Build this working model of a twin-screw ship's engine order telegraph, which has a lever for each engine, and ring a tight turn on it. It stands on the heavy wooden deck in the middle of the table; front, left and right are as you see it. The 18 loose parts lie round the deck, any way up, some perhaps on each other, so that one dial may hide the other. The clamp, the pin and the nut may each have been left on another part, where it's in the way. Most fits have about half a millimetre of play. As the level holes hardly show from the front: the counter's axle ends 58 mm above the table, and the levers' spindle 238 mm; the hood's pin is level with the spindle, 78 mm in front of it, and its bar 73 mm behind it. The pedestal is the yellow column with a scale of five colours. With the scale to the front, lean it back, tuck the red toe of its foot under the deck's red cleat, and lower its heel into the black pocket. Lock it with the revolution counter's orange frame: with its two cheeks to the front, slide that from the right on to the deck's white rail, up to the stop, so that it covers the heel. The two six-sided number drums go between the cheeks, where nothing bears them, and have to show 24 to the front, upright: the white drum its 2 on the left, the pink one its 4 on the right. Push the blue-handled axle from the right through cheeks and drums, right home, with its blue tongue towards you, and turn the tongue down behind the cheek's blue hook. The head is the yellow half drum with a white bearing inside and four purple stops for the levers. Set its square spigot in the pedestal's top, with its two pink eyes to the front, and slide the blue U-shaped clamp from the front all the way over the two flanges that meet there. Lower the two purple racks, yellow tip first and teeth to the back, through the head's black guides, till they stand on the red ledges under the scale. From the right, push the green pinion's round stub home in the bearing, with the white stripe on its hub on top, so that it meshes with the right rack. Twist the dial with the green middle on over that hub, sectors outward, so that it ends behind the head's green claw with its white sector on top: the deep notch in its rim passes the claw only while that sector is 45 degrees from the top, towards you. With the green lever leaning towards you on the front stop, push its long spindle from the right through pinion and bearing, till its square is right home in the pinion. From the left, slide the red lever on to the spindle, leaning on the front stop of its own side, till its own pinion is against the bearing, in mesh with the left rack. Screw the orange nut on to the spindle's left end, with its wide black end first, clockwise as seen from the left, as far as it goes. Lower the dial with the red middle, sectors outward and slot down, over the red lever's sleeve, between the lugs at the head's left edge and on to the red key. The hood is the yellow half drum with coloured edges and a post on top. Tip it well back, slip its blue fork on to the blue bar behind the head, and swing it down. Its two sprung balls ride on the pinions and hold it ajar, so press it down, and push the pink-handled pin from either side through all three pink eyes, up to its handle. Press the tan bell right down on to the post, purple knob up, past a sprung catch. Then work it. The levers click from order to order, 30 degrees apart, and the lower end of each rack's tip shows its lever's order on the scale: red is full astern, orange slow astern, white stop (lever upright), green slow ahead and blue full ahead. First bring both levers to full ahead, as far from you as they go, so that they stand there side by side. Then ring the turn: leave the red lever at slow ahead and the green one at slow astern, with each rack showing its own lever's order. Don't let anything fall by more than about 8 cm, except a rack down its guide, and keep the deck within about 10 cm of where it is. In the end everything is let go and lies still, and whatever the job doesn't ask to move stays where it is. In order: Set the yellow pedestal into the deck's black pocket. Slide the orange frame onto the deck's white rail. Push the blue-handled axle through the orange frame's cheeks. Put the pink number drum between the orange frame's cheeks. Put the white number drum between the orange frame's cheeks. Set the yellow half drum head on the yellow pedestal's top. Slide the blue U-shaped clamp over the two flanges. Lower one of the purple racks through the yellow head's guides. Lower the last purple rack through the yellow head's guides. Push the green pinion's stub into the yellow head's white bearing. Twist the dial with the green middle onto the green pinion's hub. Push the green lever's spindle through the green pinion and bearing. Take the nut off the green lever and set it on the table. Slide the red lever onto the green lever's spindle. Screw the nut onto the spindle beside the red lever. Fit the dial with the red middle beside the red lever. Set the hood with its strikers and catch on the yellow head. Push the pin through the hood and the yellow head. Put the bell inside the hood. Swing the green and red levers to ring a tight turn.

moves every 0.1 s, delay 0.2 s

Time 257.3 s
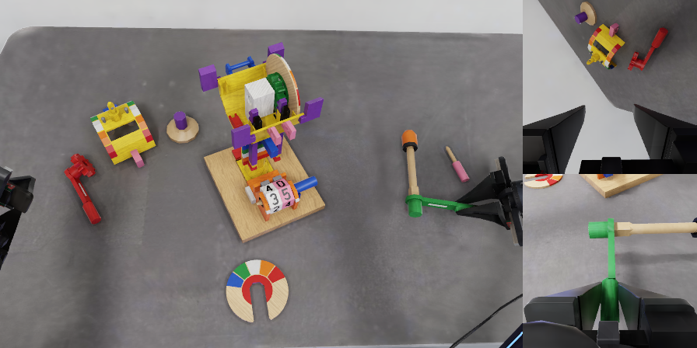C560 R591664331424565506512504599018 L423622313503559580450571450049

R471492492506487497490 L515509498495498485500
R472491492506487497490 L514509498495499486500
R471492490505486497490 L514509498494499486500
R471493486505485497490 L515509497494499485500
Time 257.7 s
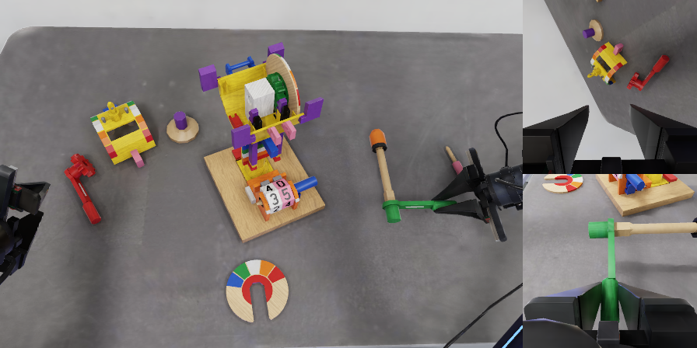C560 R578661329425566498495498600018 L428624313513562578462575446044

R473493486505486498490 L514508497494499487500
R473493486506485498490 L514508496493498486500
R472493483506485498490 L515509496492498485500
R475494485505486498490 L513508496493498487500
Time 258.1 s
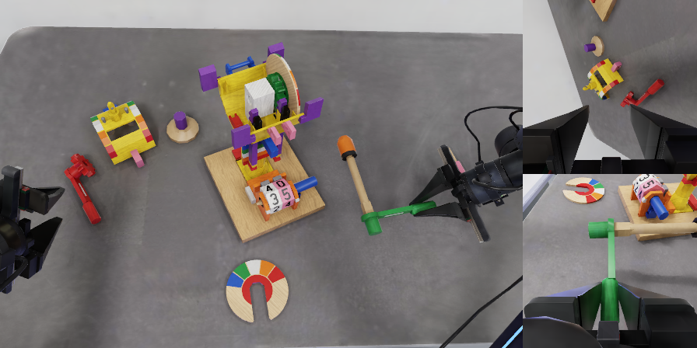C560 R567657325427568489478492597018 L432627312522564574476577441044

R476496485506486498490 L514508495492498487500
R474497482507484498490 L516509495491497485500
R479497486506487499490 L513508495492498488500
R478498487507486499490 L513507494491498487500
